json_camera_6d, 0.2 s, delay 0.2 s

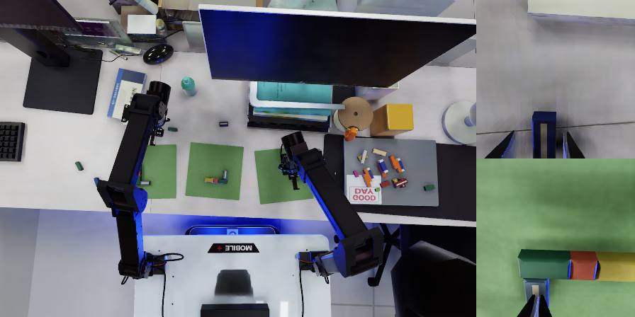R 169 20 941, -6 5 100, 12 99 -4, 0. L -290 -123 947, -27 6 96, 14 -98 10, 32. Camera 958, 3 -9 -100
{"right": {"position": [0.169, 0.020, 0.941], "rotation": [0.991, -0.122, 0.062, 0.124, 0.992, -0.038], "gripper": 0.000}, "left": {"position": [-0.290, -0.123, 0.947], "rotation": [-0.952, -0.162, -0.261, 0.139, -0.985, 0.104], "gripper": 0.032}}

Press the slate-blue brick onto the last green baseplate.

{"right": {"position": [0.171, 0.026, 0.948], "rotation": [0.991, -0.120, 0.056, 0.124, 0.990, -0.065], "gripper": 0.000}, "left": {"position": [-0.290, -0.123, 0.954], "rotation": [-0.952, -0.167, -0.257, 0.146, -0.984, 0.099], "gripper": 0.032}}
